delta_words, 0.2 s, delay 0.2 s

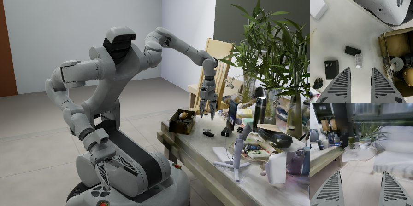R -121 672 997, 62 38 -69, -75 0 -67, 119. L 325 744 1794, 1 100 0, -85 0 53, 61. Base. Camera 846, 0 34 94, 100 0 0

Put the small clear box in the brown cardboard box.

R right 0 L right 6 down 10 near 9 cw 1 open 1 B500500500
